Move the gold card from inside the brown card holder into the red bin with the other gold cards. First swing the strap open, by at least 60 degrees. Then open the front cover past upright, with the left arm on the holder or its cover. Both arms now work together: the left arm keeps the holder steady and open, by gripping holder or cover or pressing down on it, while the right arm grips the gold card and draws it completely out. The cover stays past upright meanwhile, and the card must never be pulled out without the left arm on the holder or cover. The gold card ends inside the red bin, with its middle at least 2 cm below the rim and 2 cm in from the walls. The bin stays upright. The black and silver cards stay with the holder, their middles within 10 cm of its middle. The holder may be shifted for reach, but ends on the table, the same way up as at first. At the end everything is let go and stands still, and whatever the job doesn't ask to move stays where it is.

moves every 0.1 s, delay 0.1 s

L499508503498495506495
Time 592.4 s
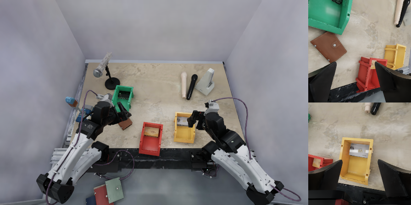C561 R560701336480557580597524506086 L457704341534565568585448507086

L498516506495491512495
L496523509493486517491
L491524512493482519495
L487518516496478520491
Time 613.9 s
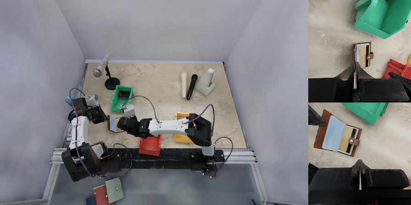C561 R461722333458568560587512547000 L428724345531580552588455516002

R469500497502502505500 L507506502502503496499
R476498498502502505500 L506504502502503497499
R480497498502503504500 L505504501501502497499
R483495499502503504500 L505504500500502497499
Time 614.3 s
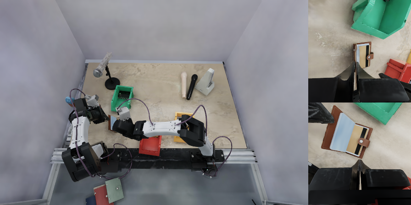C561 R455726332457568559587513548000 L429724345532578553588454514002

R481493500503503505500 L505503500500502497499
R484495500502503503500 L505503500500502497499
R486496499502503503500 L504503500500502497499
R485495500502503503500 L504503500500502497499
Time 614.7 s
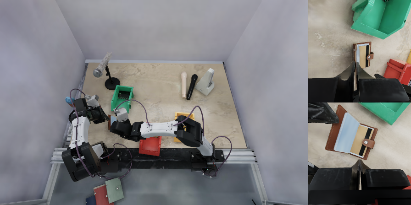C561 R451727331456568559587514548000 L429724345532578553588454514002

R488496500503503502500 L504503500
R489497499503503502500 L504503500
R492496500502503502500 L504503500
R494494501502503502500 L504503500
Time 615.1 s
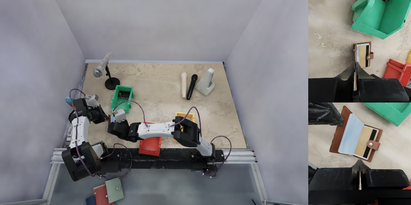C561 R448728330456567559587515548000 L429724345533578553587454514002

R495491502502503502500 L504503500
R495490502502503502500 L504503499
R496492502502502502500 L504503499
R498494502502502501500 L504503499
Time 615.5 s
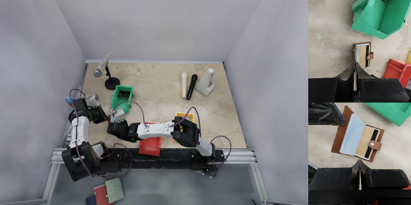C561 R447727331455566560587516547000 L429724345533578553587453514002

R499496501 L504503499
R499496501 L504503499
R499497500 L504503499
L504503499
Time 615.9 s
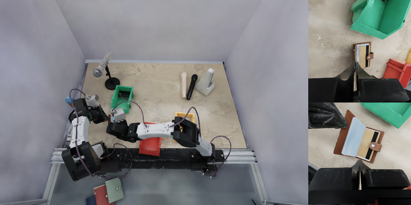C561 R447726331455565562587516546000 L429724346533578553587453513002

L504503499
R501502500 L504503499
L503503499
L503503499
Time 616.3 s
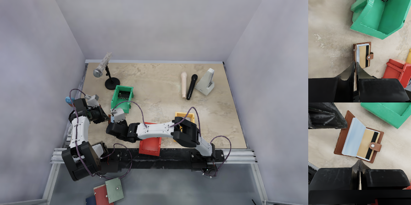C561 R447726331456565562587515546000 L429725346534578554587453513002

L504503499
L503503499
L503503499
R497505509500502500500 L503503499
R494510518500504500500 L503503499
R492515527500505500500 L503503499
R492516531500506500500 L503503498
R497510529500506500500 L503503498
R498506529500506501500 L503503498
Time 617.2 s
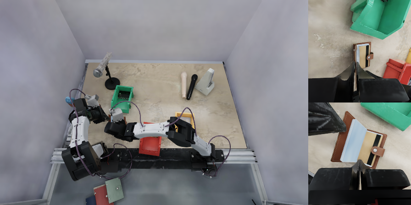C561 R444732336459566563589514543000 L429725346534577554587453513002

R499503525500505501500 L503503498
R498503521501504501500 L503503498
R500507517500503500500 L503503498
R502509513 L503503498
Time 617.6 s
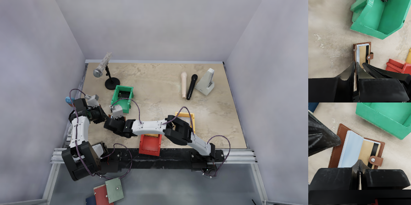C561 R443734341461566564590514541000 L429725346534577554587453513002

R502506510 L503503498
R501505509500502500500 L503503498
R501505508 L503503498
R500505509500502500500 L503503498
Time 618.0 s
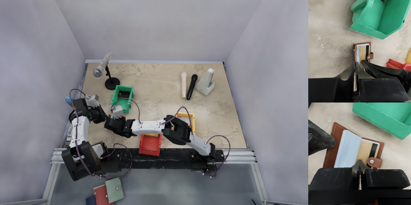C561 R443736341462567564591513540000 L429725346534577554587453513002

R501507509 L503503498
R502509509500502499500 L503503498
R504510508 L503503498
R504510508 L503503498
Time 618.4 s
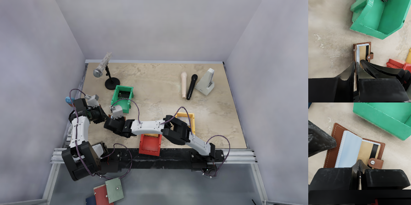C561 R442736341462566564591513540000 L429725346534577554587453513002

R505510508 L503503498
R504510508 L503503498
R505510507 L503503498
R504509507 L503503498
R505509506 L503503498
R505509504 L503503498
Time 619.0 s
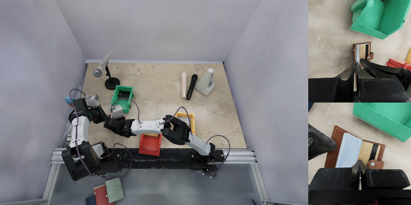C561 R442736342462566565591514539000 L429725346534577554587453513002

R506509502499500497500 L503503498
R506509500499500497500 L503503498
R506509499499500496500 L503503498
R506509499499500496500 L503503498
R506508499499499496500 L503503498
R506508499499499497500 L503503498
R506508499499499496500 L503503498
R506508499499500497500 L503503498
R506508499499500497500 L503503498
R505508499499500497500 L503503498
R506508499499500497500 L503503498
R505508499499500497500 L503503498
R505508499499499497500 L503503498
R506508494499499496500 L503502498
R506507489499498496500 L503503498
R506508485499497496500 L503503498
R506508481499496496500 L503503498
R506508476499495495500 L503502498
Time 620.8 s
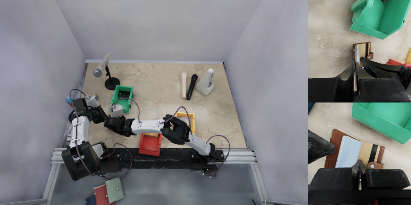C561 R442736343462565566591515539000 L429725346534577554587453513002

R506508472498494495500 L503502498
R506507471498494495500 L503503498
R507507469497493495500 L503502498
R507507467497493494500 L503502498
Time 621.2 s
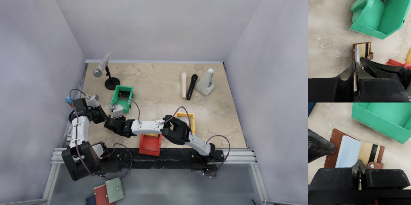C561 R442736343462563567591515538000 L429725346534577554587453513002

R507507464496492494500 L503502498
R507507462495491493500 L503503498
R507507459495490493500 L503502498
R506507461495490493500 L503502498
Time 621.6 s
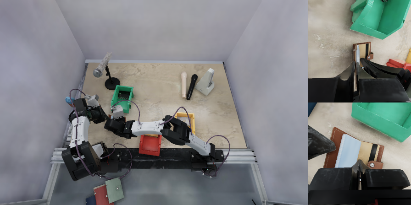C561 R442736343462562569591514538000 L429725346534577554587453513002

R506507462495491493500 L503503498
R505507464494491494500 L503503498
R505507465494491494500 L503502498
R505507465494491494500 L503502498
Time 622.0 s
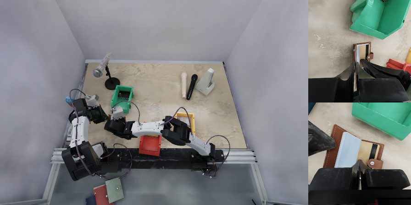C561 R443736342462562569591513538000 L429725346534577554587453513002

R505507465494491494500 L503503498
R505507465494491494500 L503502498
R505507465494491494500 L503502498
R505507465494491494500 L503502498
R505507465494491494500 L503502498
R505507465494491494500 L503502498
R505507465494491494500 L503502498
R505507465494491494500 L503503498
R505507465494491494500 L503502498
R500500500500500500500 L503503498
L503502498
L503503498
R499501493 L503503498
R499503493 L503502498
R499506492499498499500 L503503498
R499506492 L503503498
R499505492 L503503498
R499505492 L503502498
R499505492 L503502498
R499505492 L503502498
R499505492 L503502498
R499505492 L503503498
R499505492 L503502498
R499506492 L503502498
R499505492 L503503498
R499505492 L503503498
R499505492 L503503498
R499505492 L503502498
R500506488499497498500 L503502498
R500505484499497498500 L503502498
R501505480499496498500 L503503498
R501505476499495497500 L503503498
R503506473499495497500 L503502498
R504505471498494496500 L503503498
R504505468498493496500 L503503498
R504505466496492496500 L503503498
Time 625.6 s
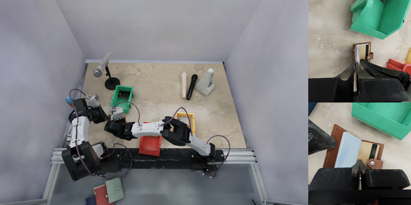C561 R443736342463560571592513537000 L429725346534577554587453513002

R504505464496491496500 L503502498
R504505462495491495500 L503503498
R504505460495490495500 L503503498
R504505458495490494500 L503502498
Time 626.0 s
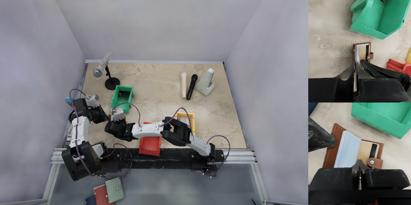C561 R443736341463559572592513537000 L429725346534577554587453513002

R504505460494490495500 L503503498
R503505462494490495500 L503502498
R503505463494490495500 L503502498
R502505465494490495500 L503503498
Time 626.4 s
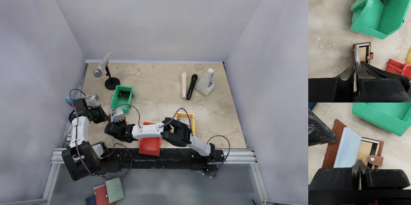C561 R443736340463558572592512538000 L429725346534577554587453513002

R503505465494490495500 L503503498
R502505465494490495500 L503503498
R502505465494490495500 L503502498
R502505465494491495500 L503503498
R502505465494491495500 L503503498
R502505465494491495500 L503503498
R502505465494490495500 L503503498
R502505465494490495500 L503503498
R502505465494490495500 L503502498
R500500500500500500500 L503503498
L503503498
L503503498
R499501494 L503503498
R499502492 L503503498
R499504490499497499500 L503502498
R499503488499497499500 L503503498
R499504486499497498500 L503503498
R499503484499496498500 L503503498
R499504483499496498500 L503503498
R499503481499496498500 L503503498
R499503481499496498500 L503503498
R500503480499496498500 L503502498
R500504479499495498500 L503503498
R500504479499495498500 L503503498
R500504479499495498500 L503503498
R500504479498495498500 L503503498
R500504479498495498500 L503503498
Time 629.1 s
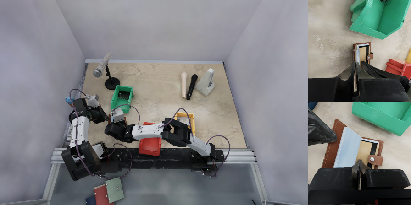C561 R443736340463557573592512537000 L429725346534577554587453512002

R500503480498495498500 L503503498
R499503481497495498500 L503503498
R499503483496495498500 L503503498
R499503486496495498500 L503503498
